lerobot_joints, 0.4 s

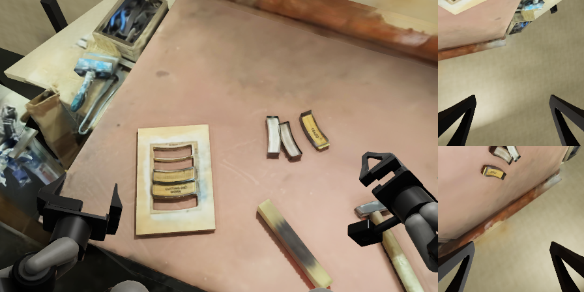R joints 35 73 116 -135 28 -30 -90, 302 -282 342, 79 8 -60, 37 72 58, 89. L joints 30 69 125 -142 -6 -80 -55, 278 251 326, 93 -2 -36, 12 96 26, 89. Camera 29 18 999, 44 0 -90, 1 -100 1
{"right_j1.pos": 35.3, "right_j2.pos": 72.5, "right_j3.pos": 115.6, "right_j4.pos": -134.6, "right_j5.pos": 28.5, "right_j6.pos": -30.0, "right_j7.pos": -89.5, "right_grip.pos": 99, "left_j1.pos": 29.5, "left_j2.pos": 69.0, "left_j3.pos": 125.1, "left_j4.pos": -142.5, "left_j5.pos": -6.1, "left_j6.pos": -79.6, "left_j7.pos": -55.3, "left_grip.pos": 99}

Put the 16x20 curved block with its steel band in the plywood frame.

{"right_j1.pos": 26.4, "right_j2.pos": 69.4, "right_j3.pos": 101.0, "right_j4.pos": -128.8, "right_j5.pos": 26.3, "right_j6.pos": -18.1, "right_j7.pos": -86.3, "right_grip.pos": 99, "left_j1.pos": 29.5, "left_j2.pos": 69.0, "left_j3.pos": 125.1, "left_j4.pos": -142.5, "left_j5.pos": -6.1, "left_j6.pos": -79.6, "left_j7.pos": -55.3, "left_grip.pos": 99}
